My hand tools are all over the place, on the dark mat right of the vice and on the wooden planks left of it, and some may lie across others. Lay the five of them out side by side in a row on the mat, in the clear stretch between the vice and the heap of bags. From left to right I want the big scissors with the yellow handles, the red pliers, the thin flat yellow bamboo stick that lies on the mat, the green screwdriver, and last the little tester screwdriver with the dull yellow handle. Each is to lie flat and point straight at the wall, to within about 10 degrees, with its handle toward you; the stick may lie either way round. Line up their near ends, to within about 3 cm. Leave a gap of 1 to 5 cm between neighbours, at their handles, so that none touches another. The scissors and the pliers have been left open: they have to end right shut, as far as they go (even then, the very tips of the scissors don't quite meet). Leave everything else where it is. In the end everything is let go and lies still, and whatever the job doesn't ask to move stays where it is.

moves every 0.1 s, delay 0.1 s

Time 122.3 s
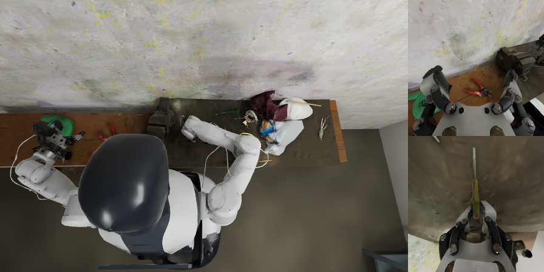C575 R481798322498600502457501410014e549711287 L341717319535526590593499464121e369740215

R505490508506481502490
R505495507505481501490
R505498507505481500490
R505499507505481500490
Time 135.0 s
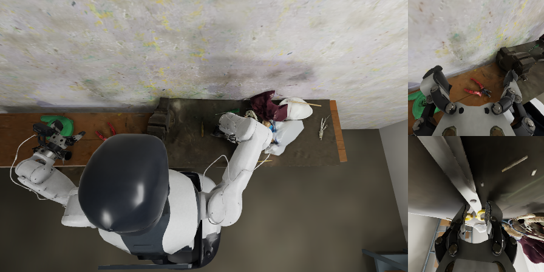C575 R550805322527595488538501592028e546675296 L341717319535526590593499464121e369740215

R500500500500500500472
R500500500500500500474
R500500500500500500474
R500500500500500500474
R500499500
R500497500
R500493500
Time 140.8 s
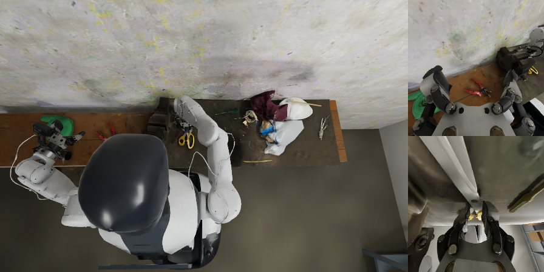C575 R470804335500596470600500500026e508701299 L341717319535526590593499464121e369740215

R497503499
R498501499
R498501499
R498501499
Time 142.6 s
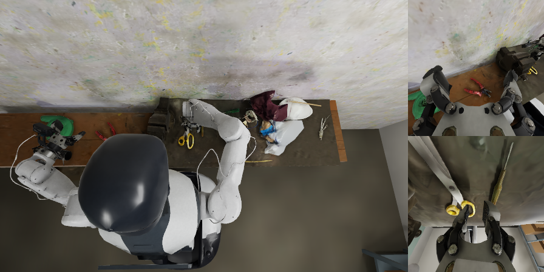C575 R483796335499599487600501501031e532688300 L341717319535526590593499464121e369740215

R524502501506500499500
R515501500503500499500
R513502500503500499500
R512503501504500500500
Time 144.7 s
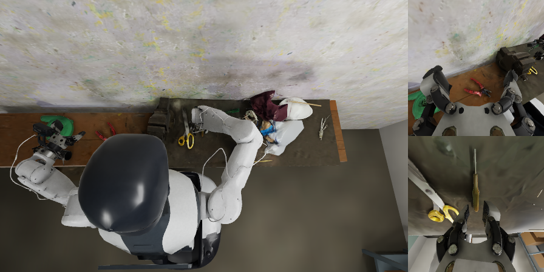C575 R495799336500600499600500503031e543687297 L341717319535526590593499464121e369740215

hold
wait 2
R500504502
R500509503500501500500
R500512502
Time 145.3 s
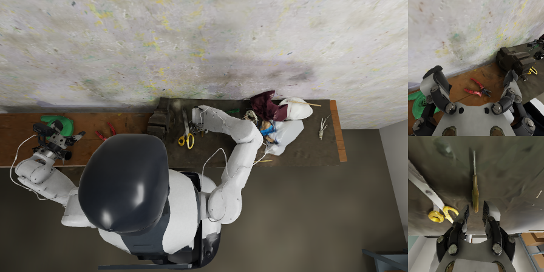C575 R496800337500600500600500502031e542687297 L341717319535526590593499464121e369740215

R499512499
R499510499
R499509499
R500505500500500500469
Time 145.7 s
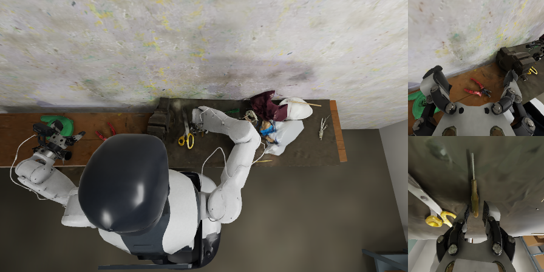C575 R496804337500600500600500501031e541689298 L341717319535526590593499464121e369740215

R500502500500500500469
R500501500500500500482
R500501500500500500487
R500501500500500500487
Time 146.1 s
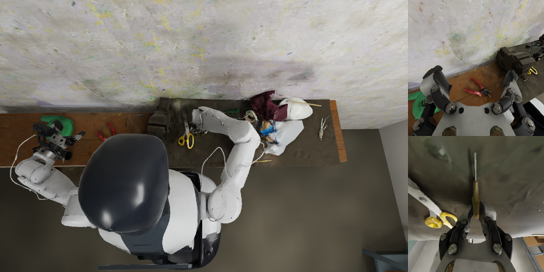C575 R496804337500600499600500501013e541690298 L341717319535526590593499464121e369740215

R500501500500500500487
R500495500
R500490500
R500484500
R500482500
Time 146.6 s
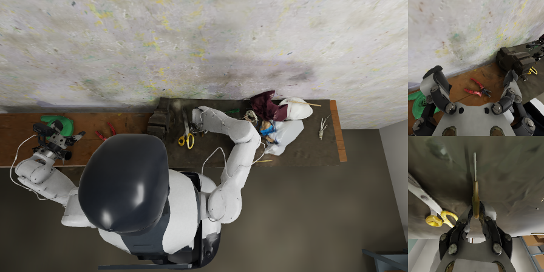C575 R496802336500600500600500501013e542689297 L341717319535526590593499464121e369740215

R499488500
R499494501
R499498500
hold
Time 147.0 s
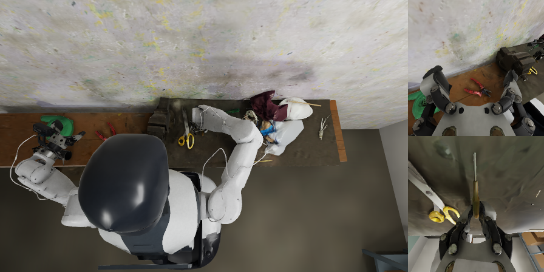C575 R496798337500600500600500501013e544686297 L341717319535526590593499464121e369740215

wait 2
R512495495
R524492490500499500490
R533494488
R533496487
R533498487
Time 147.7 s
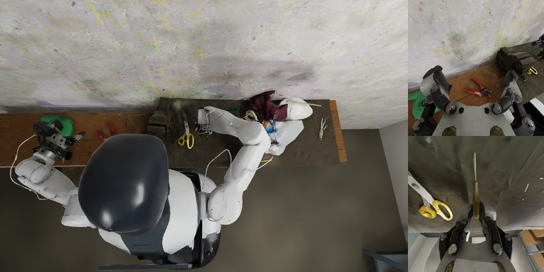C575 R506796332500600499600500502013e552682293 L341717319535526590593499464121e369740215

R533498487501499500490
R533500487
R533501486
R533502487500499500490
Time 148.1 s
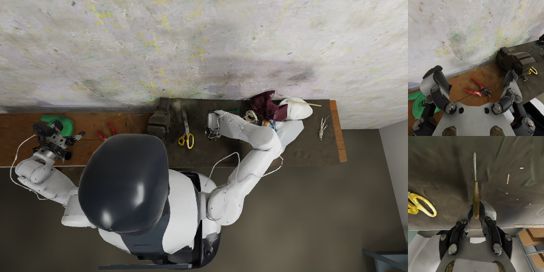C575 R519796327500600500600500503013e561680287 L341717319535526590593499464121e369740215

R533502487
R520502491e514503486
R517503492e512506487
R516505492
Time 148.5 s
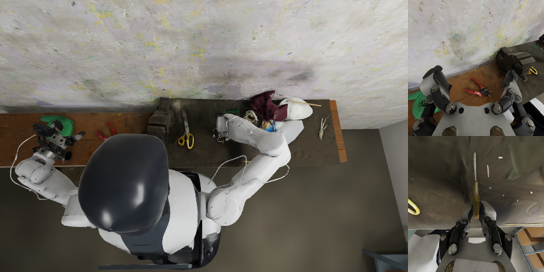C575 R529796324500600501600500504013e568679281 L341717319535526590593499464121e369740215

R519506490
R512504493
R507506496500499500490
R504509498
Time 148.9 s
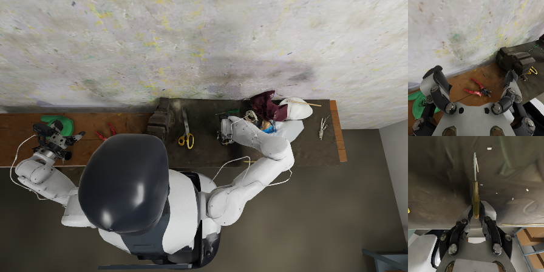C575 R534798321499600500600501504013e570680278 L341717319535526590593499464121e369740215

R506511497
R505509497
R504507498
R504507498
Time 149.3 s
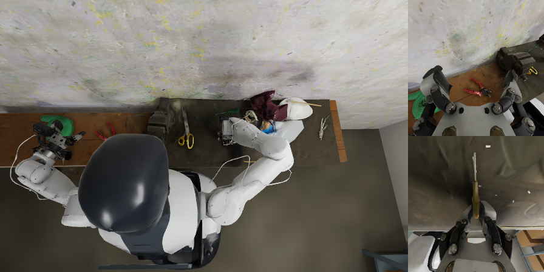C575 R535801321499600500600501504013e570681278 L341717319535526590593499464121e369740215

R504507498
R503506498
R503506499
R502505499
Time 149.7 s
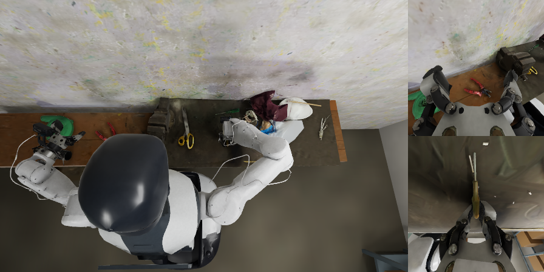C575 R536803320499600500600501504013e570682278 L341717319535526590593499464121e369740215

R501503499
hold
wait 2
R501501500500499499514
R501500500500499499514
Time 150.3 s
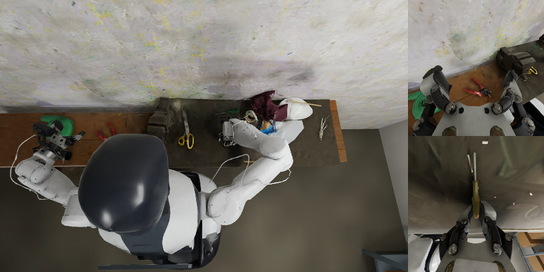C575 R536804320500600500600500505014e570682278 L341717319535526590593499464121e369740215

R501485502500498500524
R501470504500497500514
R502472514502490499508
R504482520502483498500
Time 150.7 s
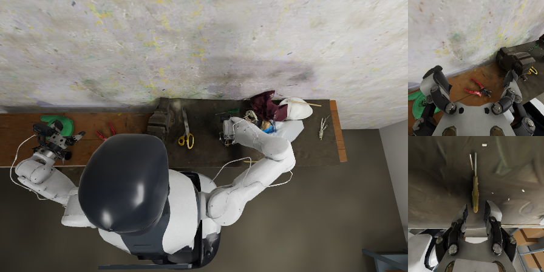C575 R537796322500600501599499512038e570679278 L341717319535526590593499464121e369740215

R505490521502480496500
R506493522502481496500e493498508
R505495521502481496500e494500507
R505497521502481497500
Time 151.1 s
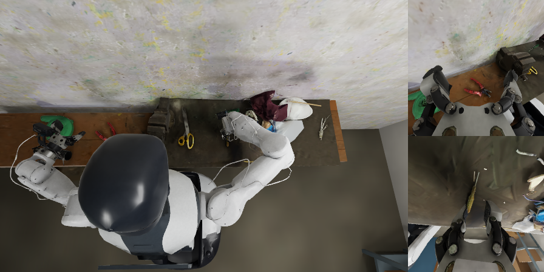C575 R539794329504600504593495537038e568676280 L341717319535526590593499464121e369740215

R504497520501481497500
R507497521501482496500
R506496522501481495500
R506496522501481495500
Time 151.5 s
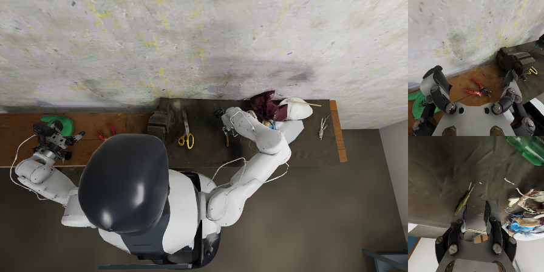C575 R540793338508599507576490564038e564676284 L341717319535526590593499464121e369740215

R505497522501481495500
R506497523501481495500e492504507
R505498522501481495500e493505506
R505499520500482496500
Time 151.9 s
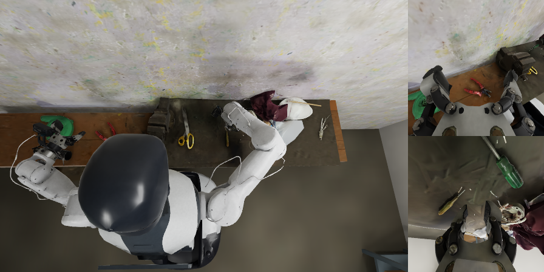C575 R542792346512599510557485581038e560675288 L341717319535526590593499464121e369740215

R504499521500481496500
R506499522500482495500
R505500520500482494500
R505501520500481494500
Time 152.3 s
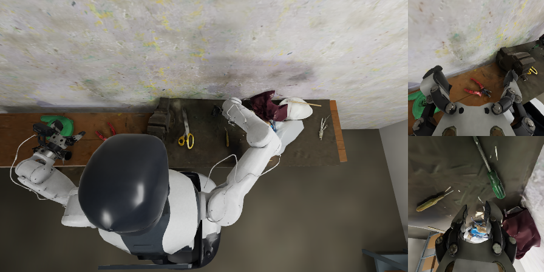C575 R544791355515598514529482594038e555677291 L341717319535526590593499464121e369740215

R505501520499481494500
R506501521499482494500
R505501520499482494500e490510506
R505502517499484495500e492511505
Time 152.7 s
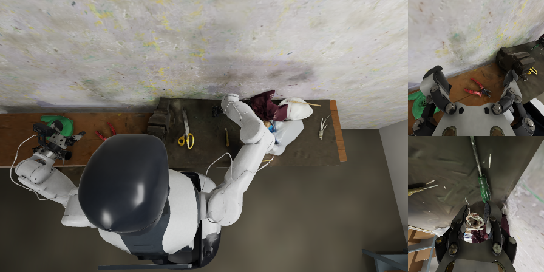C575 R546791363518597517504482598038e550678294 L341717319535526590593499464121e369740215

R502502513499490497500
R501503510500493497500
R502505507500494498500
R502507505499495498500
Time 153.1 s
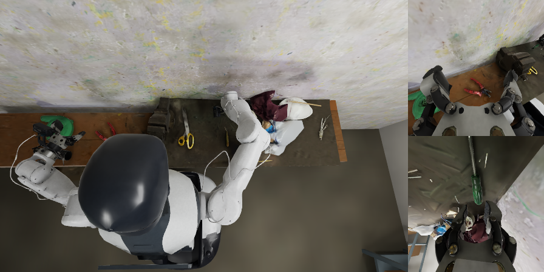C575 R546793368520596519487483598038e546682296 L341717319535526590593499464121e369740215

R502505504499496498500
R500504504500496498500
R501504504500496499500
R501504504500496499500
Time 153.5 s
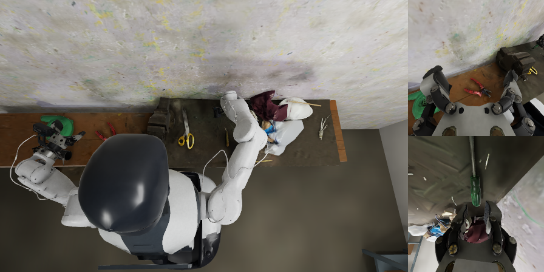C575 R547795369520596520481484597038e544684297 L341717319535526590593499464121e369740215

R502504503500497498500
R501503502
hold
hold
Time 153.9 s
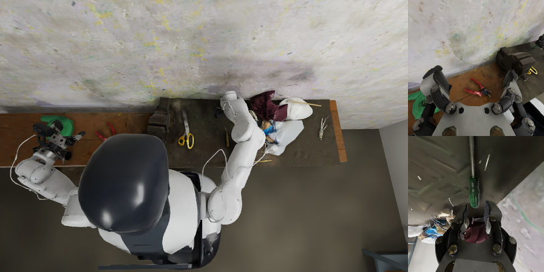C575 R547796370521596520479484596038e543685297 L341717319535526590593499464121e369740215

hold
hold
R499507501499501500500
R499514501499502500500
R499518500
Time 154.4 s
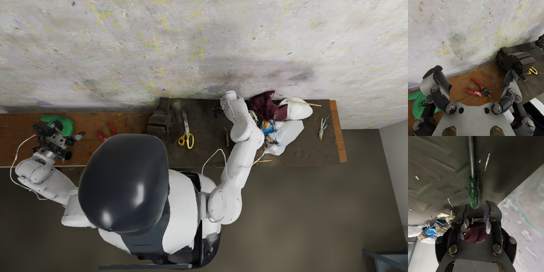C575 R548797371522596519479485597038e542687298 L341717319535526590593499464121e369740215

R499518500
R499513500
R499509500
R499504501501500500462
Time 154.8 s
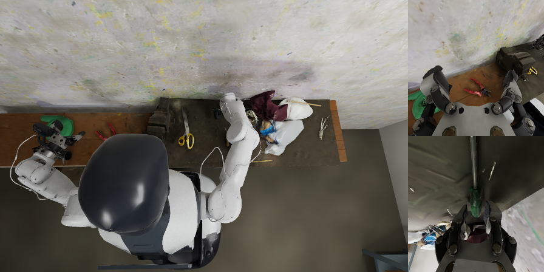C575 R547804370522596519480486597038e539692298 L341717319535526590593499464121e369740215

R499501501501500500462
R499500500500500500475
R499500500500500501478
R500500500500501501478
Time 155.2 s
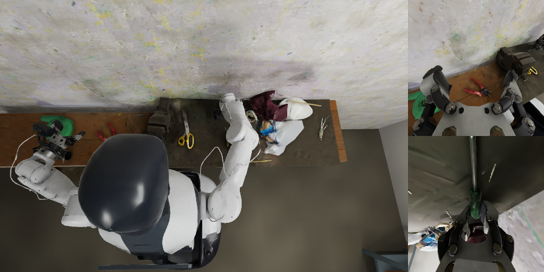C575 R547804371522596519480485597023e539693298 L341717319535526590593499464121e369740215

R500500500500501501478
R500494500
R500489500
R500483501
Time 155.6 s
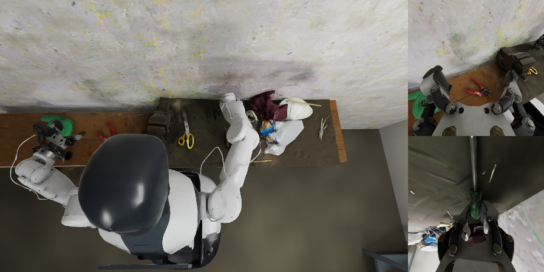C575 R547803370522596519480485597023e540691298 L341717319535526590593499464121e369740215

R501481502
R501487502
R501494502
hold
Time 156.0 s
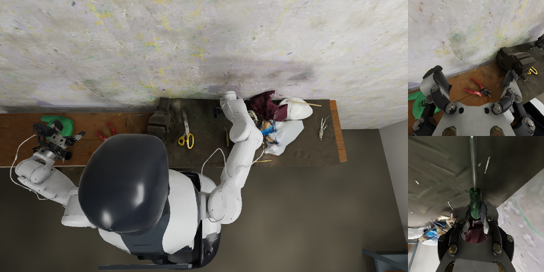C575 R547798371521596519480485597023e542687297 L341717319535526590593499464121e369740216

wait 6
R496491492500507502490 L498514503499500500490
R493483483499515504490 L496528507499501501490
R489481482499518506490 L497535509498501501494e501499494
R489483482500518506490 L497534509498501502500e483487473
